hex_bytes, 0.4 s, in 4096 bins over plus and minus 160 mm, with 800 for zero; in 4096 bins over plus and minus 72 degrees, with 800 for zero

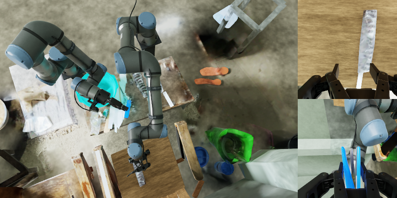R -122 1106 226, 89 9 -45, -8 100 4, 36. L -53 1422 -36, 7 99 -16, -90 0 -43, 65. Camera 1427, 0 97 25, 100 0 0

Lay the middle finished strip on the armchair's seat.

8008008008008008009766E03634BC84F7FD649413
